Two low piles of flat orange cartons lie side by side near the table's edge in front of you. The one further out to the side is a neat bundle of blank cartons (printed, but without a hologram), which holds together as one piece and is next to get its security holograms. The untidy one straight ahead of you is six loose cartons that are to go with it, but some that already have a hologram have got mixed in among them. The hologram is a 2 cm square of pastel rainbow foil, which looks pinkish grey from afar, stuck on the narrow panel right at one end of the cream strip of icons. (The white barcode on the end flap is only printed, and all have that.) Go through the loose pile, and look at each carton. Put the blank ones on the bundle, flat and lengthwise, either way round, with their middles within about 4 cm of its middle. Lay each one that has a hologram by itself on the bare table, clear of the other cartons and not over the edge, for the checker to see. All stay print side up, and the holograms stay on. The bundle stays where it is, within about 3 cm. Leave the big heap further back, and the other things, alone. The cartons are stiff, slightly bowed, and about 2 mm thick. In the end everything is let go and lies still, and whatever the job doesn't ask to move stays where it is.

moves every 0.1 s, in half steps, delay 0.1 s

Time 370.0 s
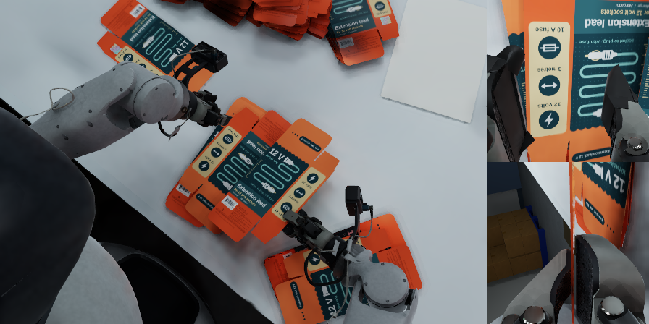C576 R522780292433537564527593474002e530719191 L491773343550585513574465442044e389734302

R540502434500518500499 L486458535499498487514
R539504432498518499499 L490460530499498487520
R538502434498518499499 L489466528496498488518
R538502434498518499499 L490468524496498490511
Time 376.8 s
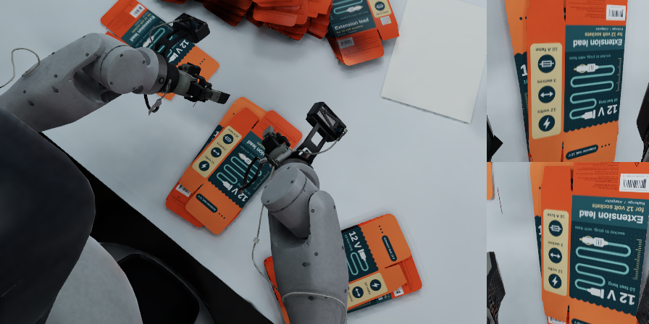C576 R520761324495578563568549445079e531721207 L488761352561579512570454445079e379730314

hold
R497520492492500494489 L492514494497502501492
R494540482484500491489 L485528489495504502492
R489556474478498491475 L477540488493504506495
R491562470475498487480 L475542487493504506500
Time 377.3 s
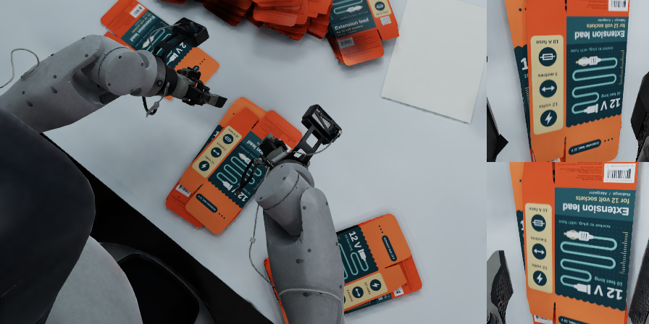C576 R519766322499582556570541442066e531720209 L486764350560579509569454444073e377730313

R493544480482498491488 L482530491496502505500
R491544481482498492479e491508518 L482530492496502505492
R494556474477500488481e486510523 L480534490496504505492
R485546479483498493489 L482530491496502505495
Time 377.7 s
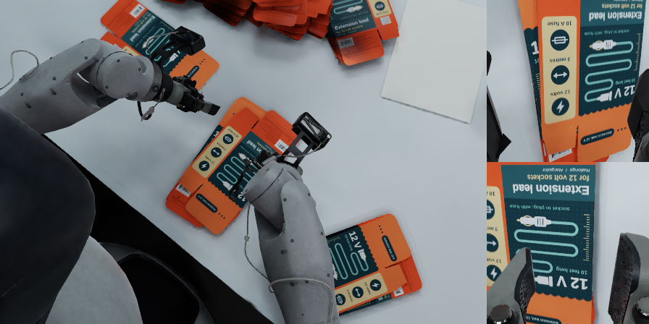C576 R519777316505590543573526437039e531720213 L483771348558581505569454443067e375730312

R487546479482498492480 L484526491495502502500
R494554474477500488481 L483530489495504502500
R489544480483498493488 L484528496
R481550483484500496483 L487524495496502505493
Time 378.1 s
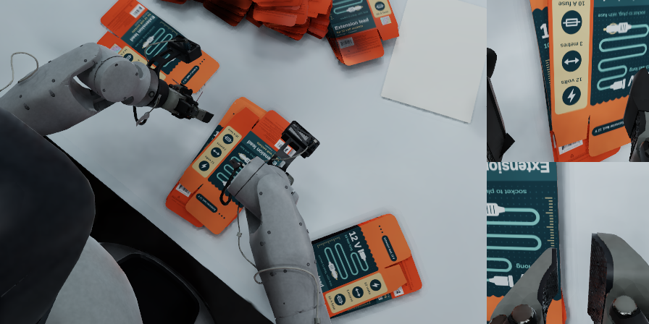C576 R517787311512595530575511435016e527723217 L480776346557582501568454443065e373730311

R489562480482500492485 L484528491496504505493
R483548484486500497495 L486522492
R488542497494500498500 L486522492497502503500
R489548506 L485526489496504505500
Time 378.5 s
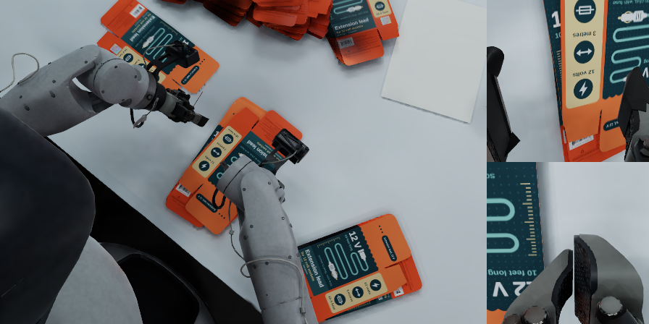C576 R515796308516597520575502434000e522726220 L478779345555583499568454443058e372730310

R486544503 L483532489496504505492
R488530502e462524504 L484530487494504504492
R488512508e464522504 L485528489494502504495
R480508507 L486526492
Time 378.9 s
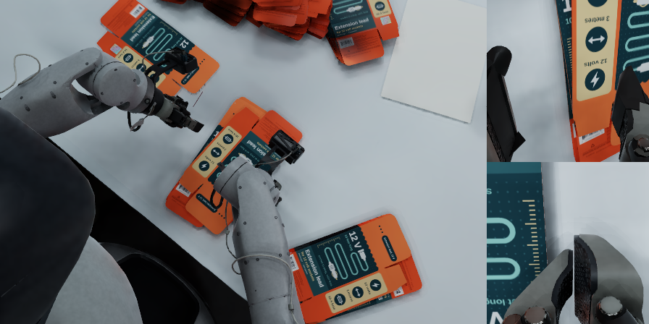C576 R514803310517596520575501434000e516730221 L475785343553585495567454442051e372730310

R479502515 L489526491497502503500
R480500518 L489526491
R477496519e469510518 L492524492497502503500
R475496518e465512518 L493524491
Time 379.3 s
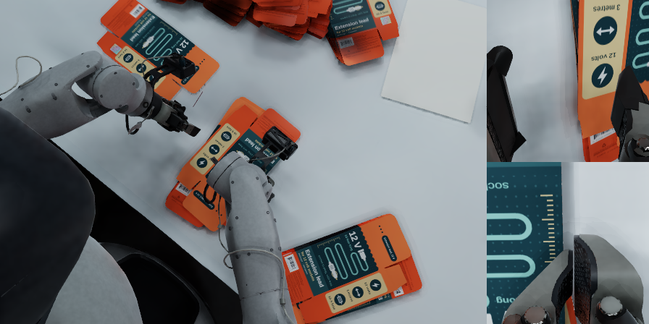C576 R510803312516597520575501434000e512732223 L473789341552585493567454442050e371731309

R471500518 L497522492
R473500519 L499522491
R475500518 L501522492
R476500516e467508517 L500518494
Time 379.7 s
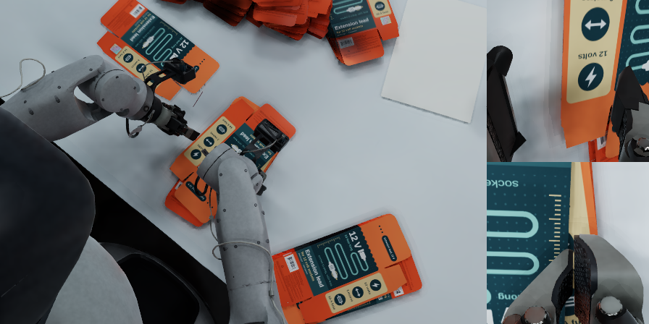C576 R505803316516597520575502434000e507733227 L472793340551585492567454442050e371731308

R485500511e468510510 L500512496
R482502508 L502510496
R486502507 L502512496
R485500509 L500510496
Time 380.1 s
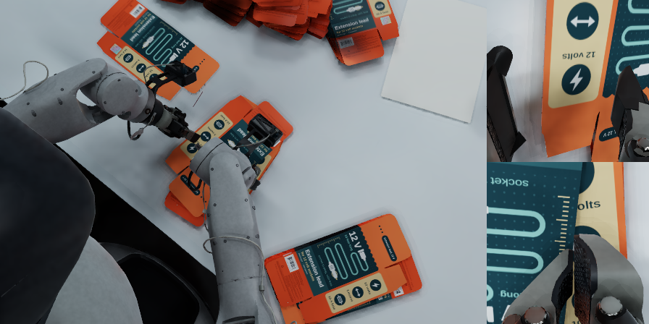C576 R503802319516597520575501434000e503734229 L473795340551585492567454442050e372731308

R486500507e473506508 L501508498
R493496501e473508502 L502510496
R495494496 L502510496
R501490498 L502510496
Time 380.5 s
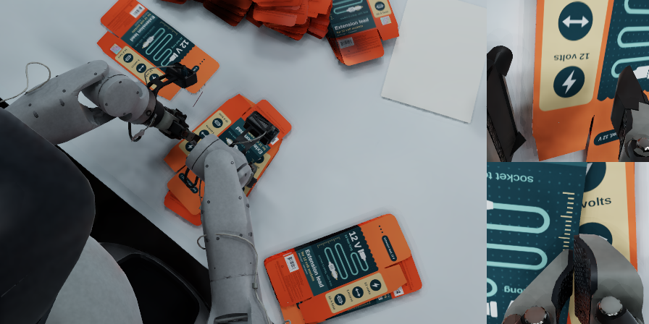C576 R501802319516597520575501434000e499735230 L473797340551585491567454442050e372731307

R503494499 L501506498
R503498499
hold
hold
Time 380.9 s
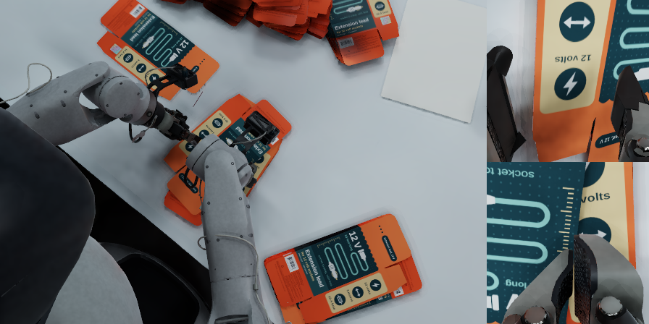C576 R501801319515597520575502434000e500735229 L473798339551586491567454442050e373732307

hold
R495502485 L503502499499502502500
R490506472 L506502500499504502500
R489512478 L508500501
R495514491e474510494 L507500503500504500500
R493508506e467508506 L506500500
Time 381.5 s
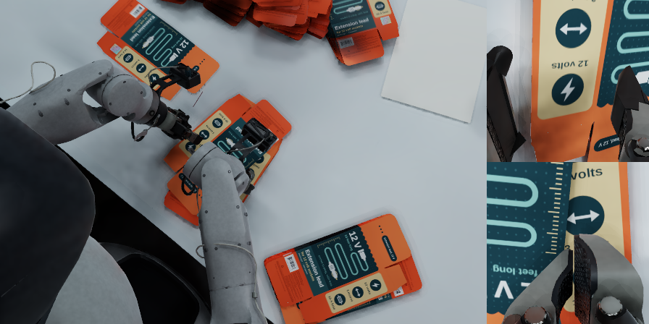C576 R500802316516597520575502434000e500736226 L474798340551586491567454441050e374732308

R481508509 L506500500
R487496505 L506500500500504500500
R498490499 L507500503
R501490498507498514514e484510481 L507500503499504502500
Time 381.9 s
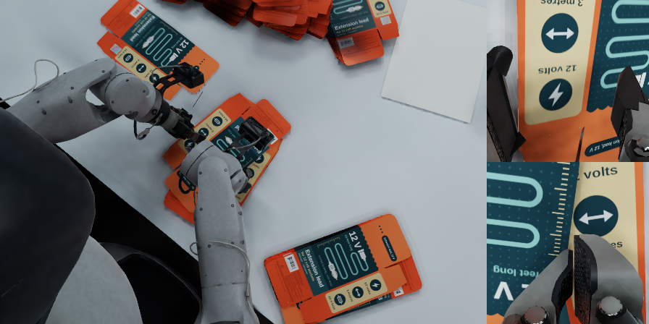C576 R498802317515597520575502434000e495737226 L476797340551586490565454439050e376731309

R498494499515498526508e478516463 L506500500
R495498496518502531511 L508500501
R496498494518500531506 L506500500500504500500
R500498494518502531500 L506500500
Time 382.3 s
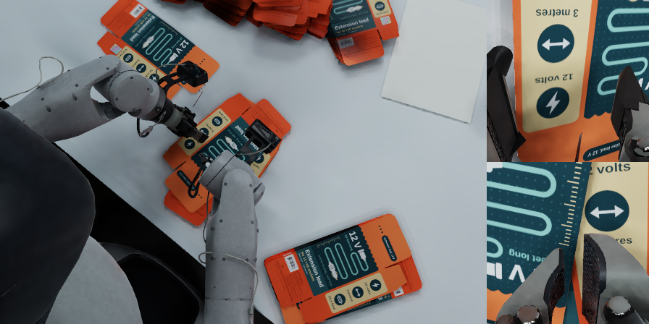C576 R497800317497595530574522437011e493739220 L477797341550586488564454438050e378731310

R501498492518502529500 L506500502
R500498494518500529507 L508500501500504500500
R500498494518500531507 L508500501
R502498494518502531512 L506500502499504502500
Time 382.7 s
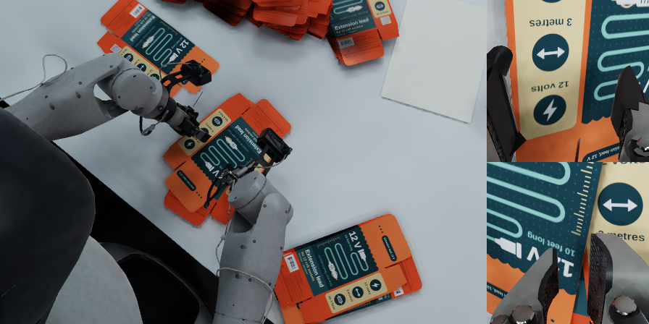C576 R496799317479588542568544442016e492740214 L478797341550586488563454437050e379731311

R501502492516502530508 L506500500
R499502491516502530505 L507500503
R500500494516500530500 L506500500498504499500
R500502494516500530508 L506500500
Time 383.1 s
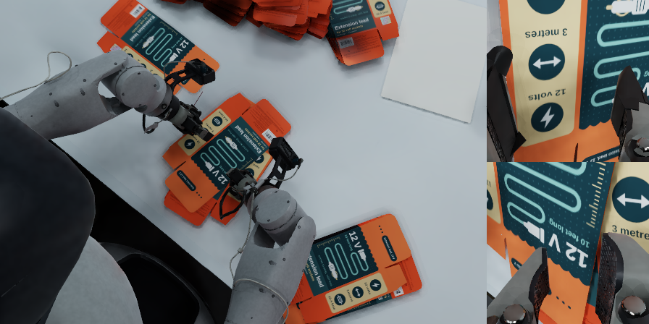C576 R495797316457573554554568451027e491741211 L480797342550586486561454436050e381730312

R500500494518502531507 L508500501
R500500496518502531500 L504504500
R498500495516500530500 L500508500
R498508499508500516500 L500514500
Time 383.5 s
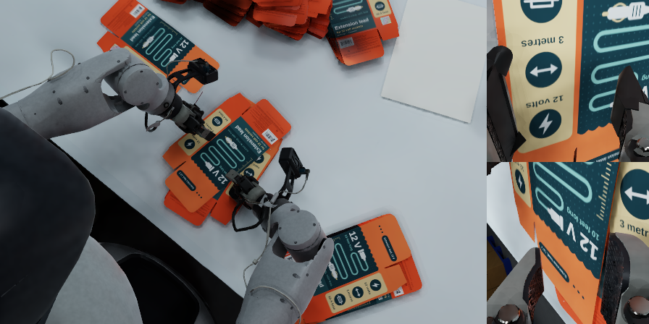C576 R494797315442553562537585462034e492741211 L481798342550585485560454435050e382730313

R501516503e514496503 L501516498
R494510510e512498503 L501514498
R492506510 L500508500
R488502513 L500504500
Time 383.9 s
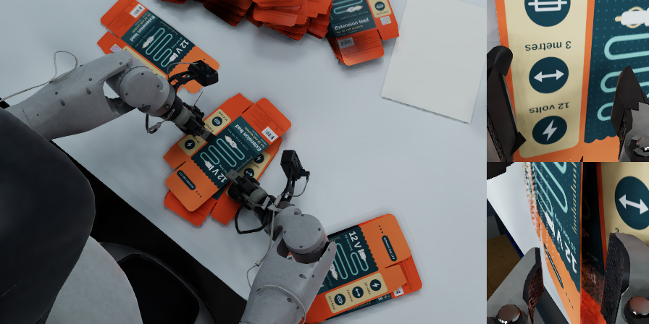C576 R494798316440549564533587464034e493740213 L481800342550585485560454435050e383730313

R484502513
R481500514
R481498516
R488500508499500502490
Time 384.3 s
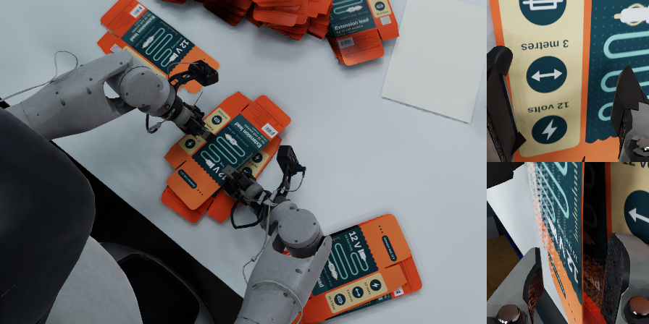C576 R492798318441549564533587463034e493740214 L481800342550585485560454435050e383730313

R497502501501500503490
R503502497500500500481
R506502496500500500486
R507500494502500501480
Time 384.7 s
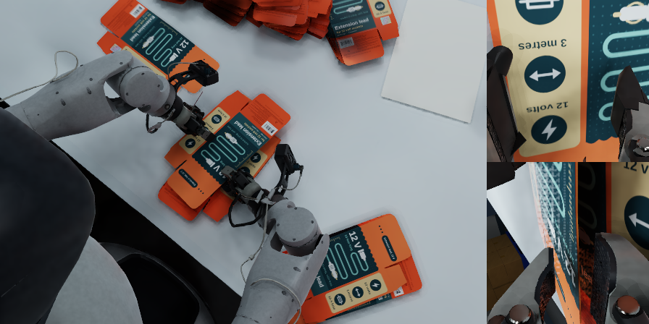C576 R491798319440549563533587464017e492740214 L481800342550585485561454435050e383730313

R507500494502500501486
R505496493501502503493 L497480503
R504488495502502505493 L494460510
R501458498506500507494 L505436519507492494500
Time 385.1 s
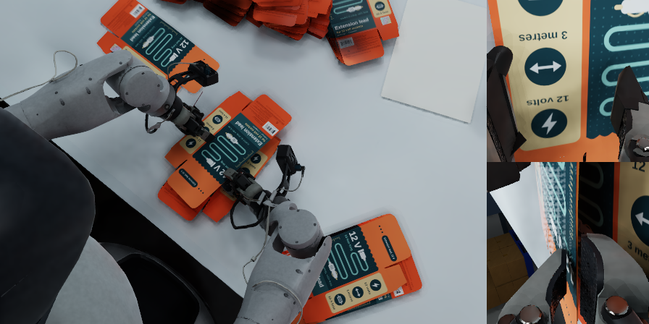C576 R491797319439547564531588466006e493740214 L481798342549586485561454435050e382730313

R499430502510500508495e504502476 L515424526513484490500
R498426504510502506500e506502474 L518432518511486489500
R497438501507500505500 L515444517508488490500
R496466500 L507468514504492495500
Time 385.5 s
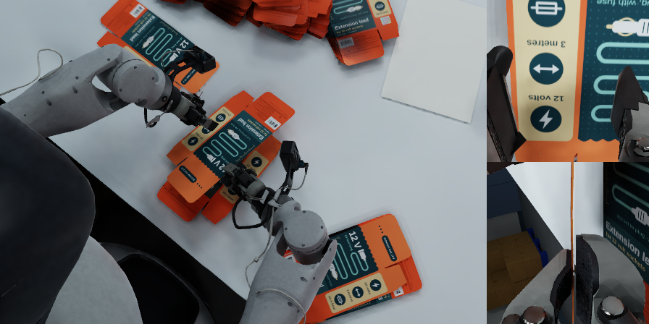C576 R491785319438540567527592470002e493741210 L483787344554584493564454438050e380730312

R500490500 L503486508
L500496506
L500494506
L500494504
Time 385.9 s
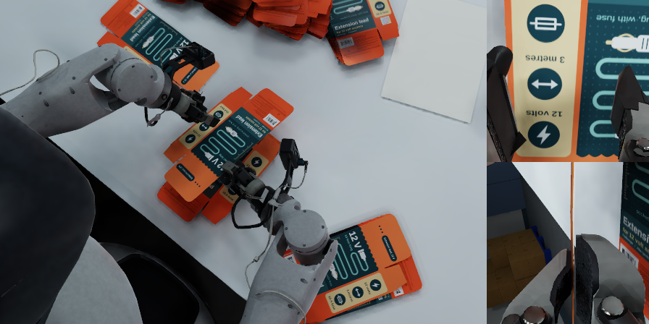C576 R491781319437538567525592471002e493741210 L484783345555583496565454439050e379730312

L500494504
L500496504
L500498504
hold
hold
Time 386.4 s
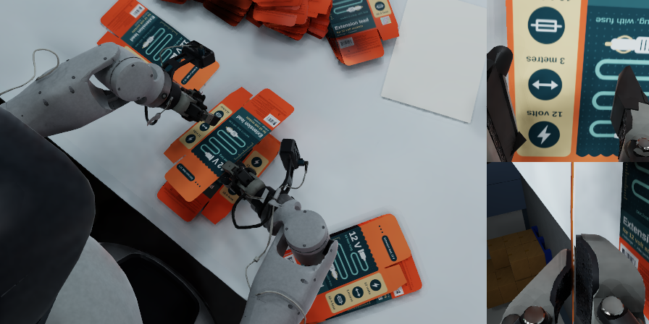C576 R491781319437538567525592471002e493741209 L484783346556583496565454439050e379730312

hold
R512498486500502500499 L502482505503496499507
R524498473500504500499 L505462509506492496507
R540502456500508500499 L510454508505494493513
R545500447500510500499 L508458508504494495509
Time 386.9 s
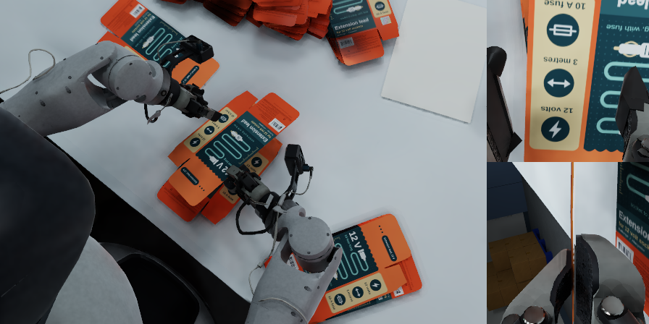C576 R494780316438538569524593472002e493741206 L485778348557582501566455440058e379730312

R544502447498508499499e518494447 L505462509503492497505
R543502448500508500499e522490446 L508462508504494495510
R547506444498508499499 L507462509504494495509
R548504440498508499499 L507460509504494495505
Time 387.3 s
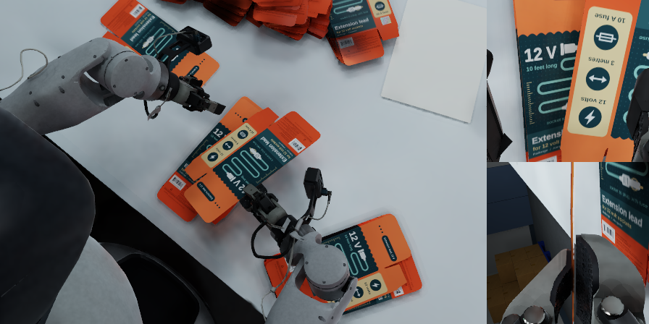C576 R502780307442537573522593471002e496740197 L486771349559581505568454442068e378730312

R531502461 L505472504
R530502463498506499499 L505478504503496497507
R539498453500508500499e516486455 L504474506503494497507
R550502443500510500499e519480447 L507468505503496497505
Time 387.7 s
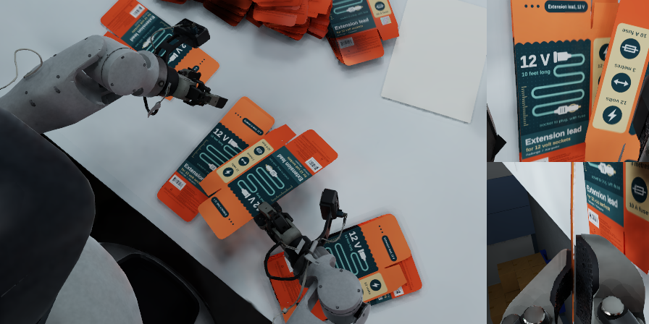C576 R509780298445537575521593470002e496739190 L487766351560579509569454444075e378730313

R532506459 L505478504
R531504461498506499499 L504492502
R539498453500508500499
R550502441498510499499
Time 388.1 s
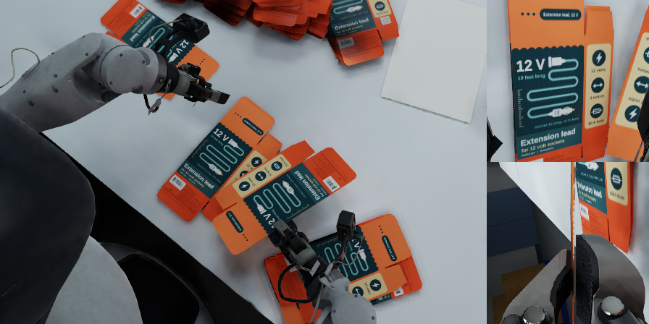C576 R518779287450536578519593469002e499735182 L487761352561579511570454445080e379730313

R531502461e517482468
R532504464498506499499e519480469
R538506451498506499499
R548506440498508499499
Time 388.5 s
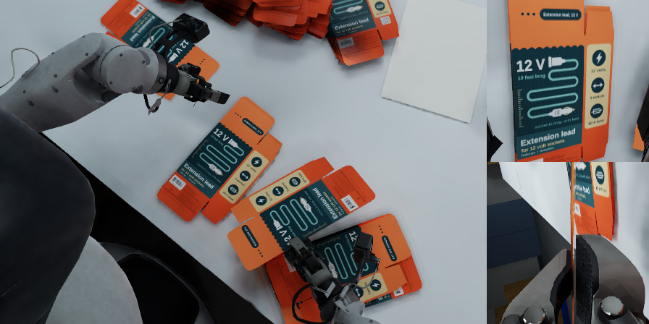C576 R526779279454536581518593468002e501732175 L487761352561579511570454445080e379730313

R534504460498506499499
R533504462497506501499
R539500451499508502499e517476470
R552504441498510499499e521470465
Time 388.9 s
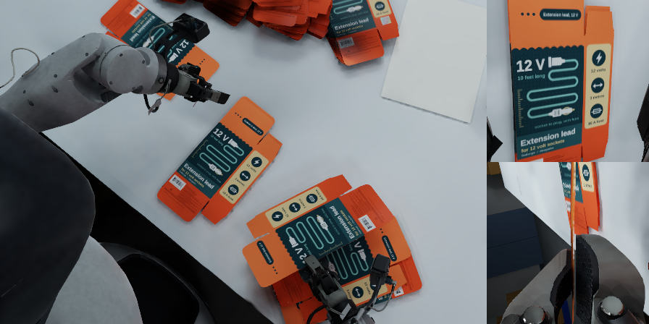C576 R532778271457536582516593468002e502730172 L487761352561578511570454445080e379730313

R533508457496506498499
R532506459497506501499
R539502451499508502499
R552504441498510499499
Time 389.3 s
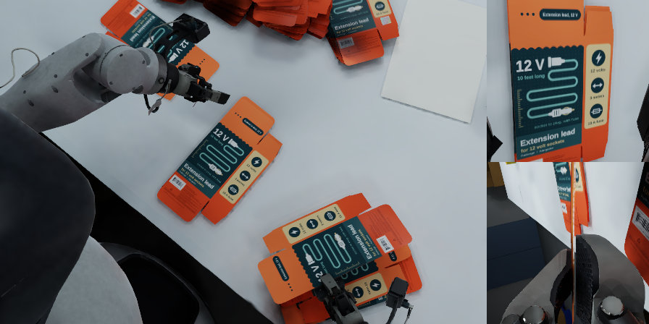C576 R540778262461536585515593467002e505726167 L488761351561578511569454445080e379730313

R531504461500506500499e519476480
R526522469499506502499e522480489
R523542464496504500499
R519542475
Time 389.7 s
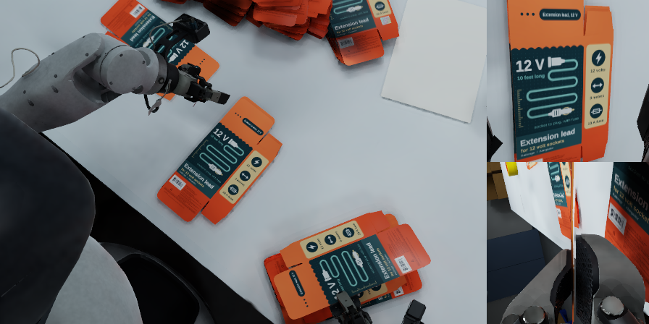C576 R548780253466536587513593467002e508722164 L488761351561578511569454445080e379730313

R508532492
R501528498494502500514
R500530496488500497508e513488495
R500532496484500496516e516484492
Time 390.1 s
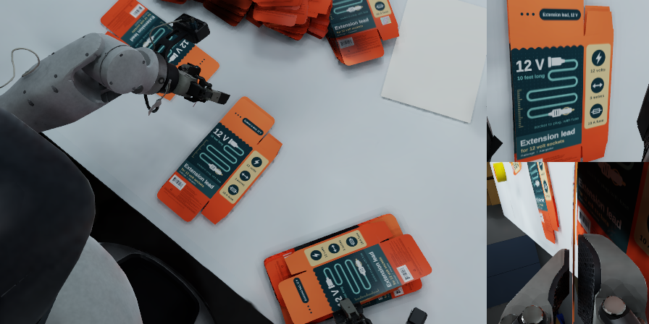C576 R550787250467539586513592463007e509723166 L488761351561578511569454445080e379730313

R499536493483498495510
R497532497483498493517
R499526502482500492512
R504514484483500495512
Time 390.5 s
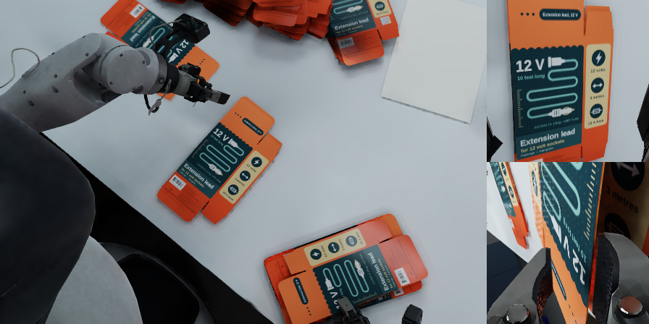C576 R550793250469549581517587454023e511721165 L488761351561578511569454445080e379730313

R508506464486498497506
R515488459489500495500
R513470464489500495500
R503452493493498495500
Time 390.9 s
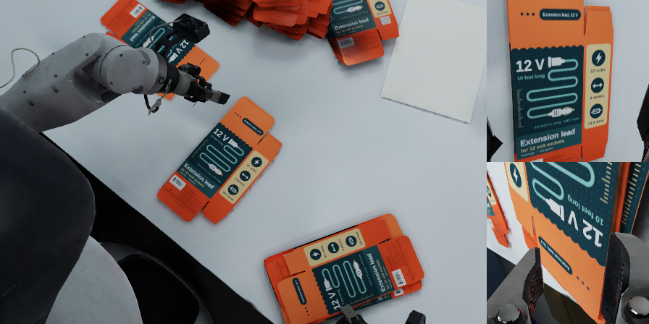C576 R552793245471558576520581445034e512717161 L488761351561578511569454445080e379730313

R492442518496498494500
R489454521
R481476535499496493511
R476492553498496488511
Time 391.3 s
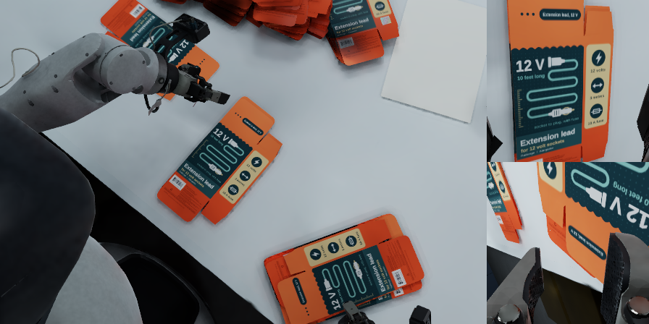C576 R551783247473562573523578443036e512712156 L488761351561578511569454445080e379730313

R470490568499494487507
R479492545499496493500
R478490547500496494509e498518516
R476494557498496488508e498524521
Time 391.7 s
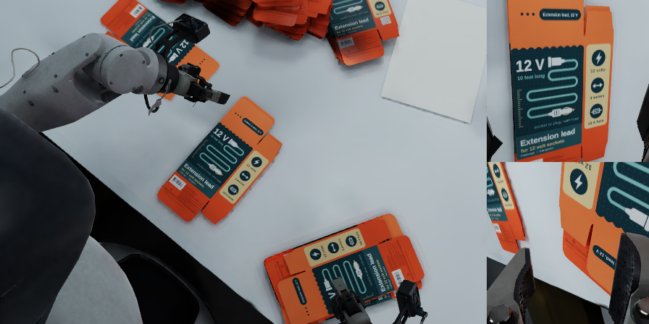C576 R547781256475565572530576442045e513712157 L488761351561578511569454445080e379730313

R468488573500494489505
R480492548500496494500
R482492549499496491508
R478494558496496488508
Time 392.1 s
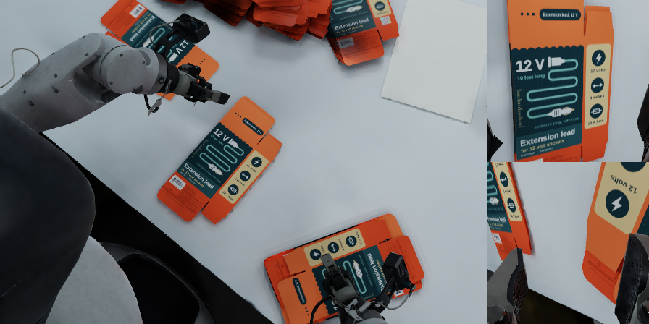C576 R543780268478568570538572442054e513717162 L488761351561578511569454445080e379730313

R468486573500494489505
R480490548500496494500
R480490548500496494509
R478492560498496488509
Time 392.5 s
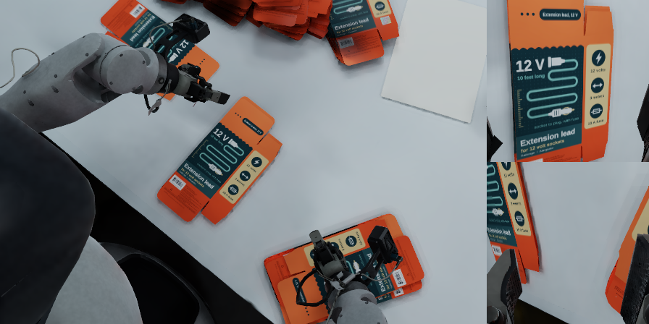C576 R538779279481571568544568442061e515720167 L488761351561578511569454445080e379730313

R468486573501494487505
R479490550501496492500
R479490550500496494512
R478490560497496490512
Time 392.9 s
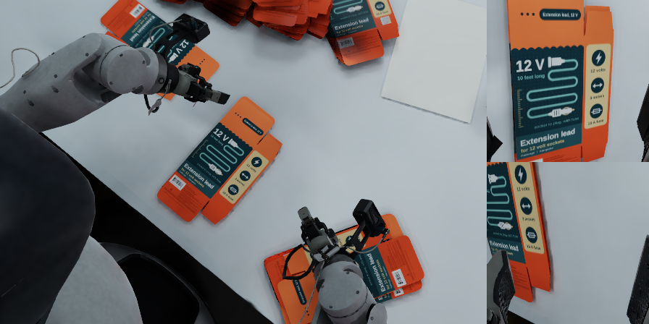C576 R534777288483572567550565443068e517723173 L488761351561578511569454445080e379730313

R470486572498494488507
R479488550501496492500e498520542
R478482547500496494500e496518542
R476478557497498490500
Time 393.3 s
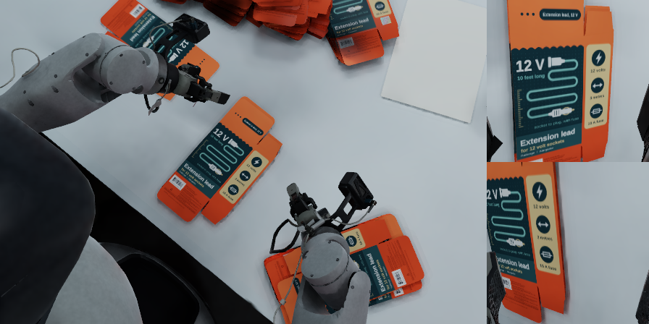C576 R530775299487574566557560443079e518727182 L488761351561578511569454445080e379730313

R471468570500496489500
R478476547502496494500
R482474544500496494500
R484472545497496490500
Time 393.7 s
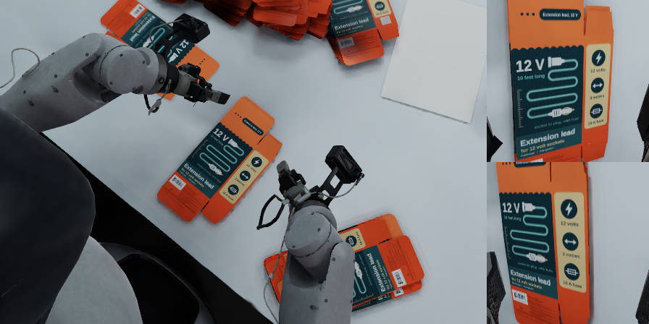C576 R526771310490576565561556444079e519729192 L488761351561578511569454445080e379730313

R479466550499494491500
R485474541500496494500
R491484527
R492488518499500497500
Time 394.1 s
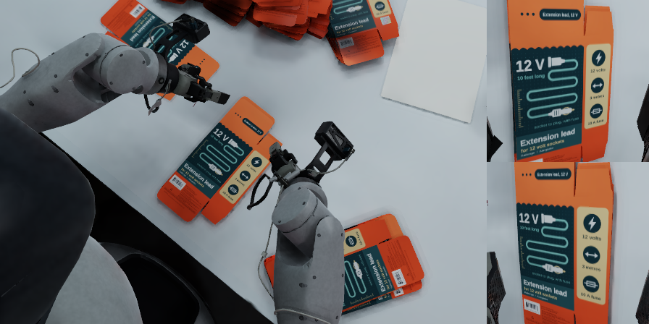C576 R522765318493577564566551445079e521729201 L488761351561578511569454445080e379730313

R492490518
R492488520499498497500
R496492516e492506520
R497494514499500497500e487508516
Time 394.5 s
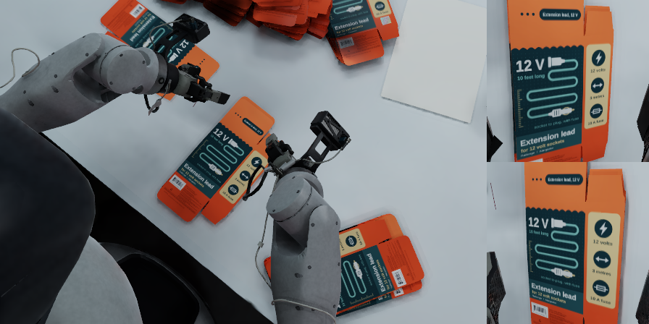C576 R521763321494578563567550445079e521729205 L488761351561578511569454445080e379730313

R493494512
R495494511501500498500
R495494511
R496496509
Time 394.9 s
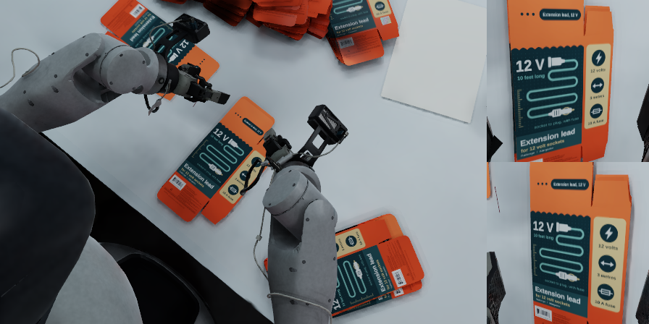C576 R520761323495577563568549445079e520730207 L488761351561578511569454445080e379730313

R498498506
hold
hold
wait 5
R496514488500496506500 L492518494503500508489
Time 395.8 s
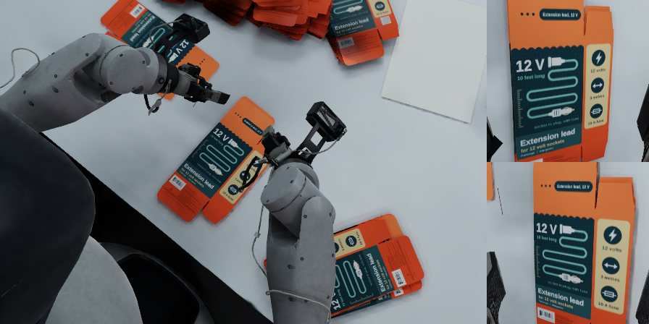C576 R520761324495577563568549445079e520730208 L488761351561578511569454445080e379730313

R493526475500492515500 L482538486504502517489
R494540463501490520489 L475554477505504524475
R495542459502490522489 L471560475506504526480
R498534469499496517493 L481544479505506519489
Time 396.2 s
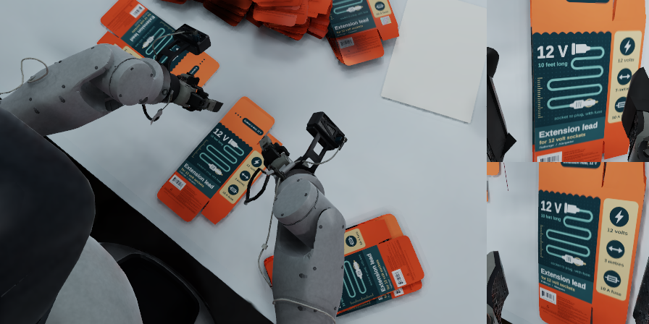C576 R518764321484576563567556451076e519730204 L485768349553584514574463443063e378729314

R500532470500496515487 L479546483505506519480
R491532468503490519487 L472556480507504525481
R500530470498494514492 L478548480504504521488
R501528472498496514500 L480546481504504521479
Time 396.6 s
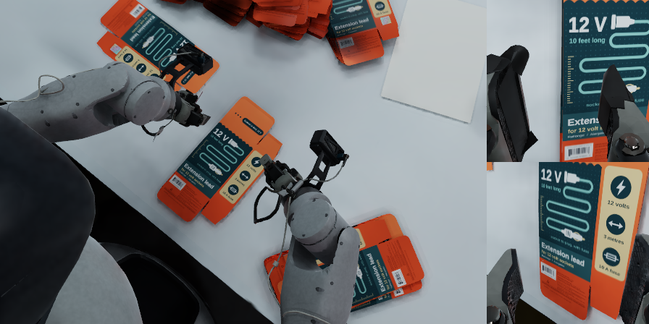C576 R516772314469571563561566456058e517731199 L479780345538591516577479439034e379729315

R495526474502492516500 L473554480507504525481
R499528476499496513500 L479546476503504519489
R499524476499496513491 L484548481504504517484
R494524474502494516491 L484558481505504519485
